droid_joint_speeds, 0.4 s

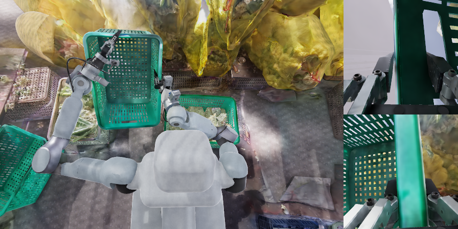R joints -25 79 -24 120 62 -20 64, 547 111 651, 93 36 -8, 31 -89 -34, 19. L joints 6 -12 16 -98 36 -15 -17, 613 264 851, 73 -62 31, 55 25 -79, 38. Camera -29 28 1497, 35 0 -94, -1 -100 -1

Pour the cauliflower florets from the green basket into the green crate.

[0.07, 0.02, -0.13, -0.06, 0.16, -0.04, 0.15, 1.00, 0.20, 0.11, 0.08, 0.05, -0.12, 0.04, -0.22, 1.00]
